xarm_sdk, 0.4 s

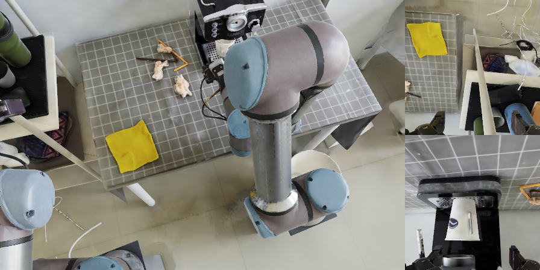R 511 -230 885, 92 -21 -32, 22 97 0, 88. L 377 357 1158, 48 0 -88, 3 100 1, 88. Camera -25 50 1743, 33 -13 -93, -36 -93 0
right.set_servo_cartesian([510.9, -229.5, 885.4, 179.3, 71.2, 166.5])
right.set_gripper_position(850)
left.set_servo_cartesian([377.5, 356.5, 1157.8, 179.2, 28.5, 177.8])
left.set_gripper_position(850)

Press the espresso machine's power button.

right.set_servo_cartesian([491.2, -207.7, 926.7, 180.5, 75.2, 171.9])
right.set_gripper_position(848)
